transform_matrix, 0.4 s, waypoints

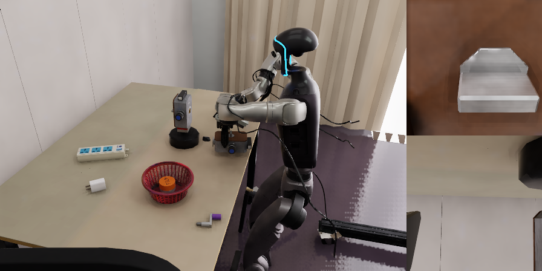R 338 -123 94, 84 14 -53, -17 98 -1, 81. L 252 24 52, -3 1 -100, -30 95 1, 74. Camera -97 1120 756, 32 -80 -51, -93 -37 0
right matrix: -0.520 -0.175 0.836 0.338 -0.101 0.985 0.143 -0.123 -0.848 -0.010 -0.530 0.094; gripper: 0.081
left matrix: -0.954 -0.300 -0.027 0.252 -0.300 0.954 0.007 0.024 0.024 0.015 -1.000 0.052; gripper: 0.074

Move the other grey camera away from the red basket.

right gripper: 0.082
left matrix: -0.955 -0.296 -0.014 0.254 -0.296 0.955 -0.005 0.021 0.015 -0.001 -1.000 0.046; gripper: 0.033
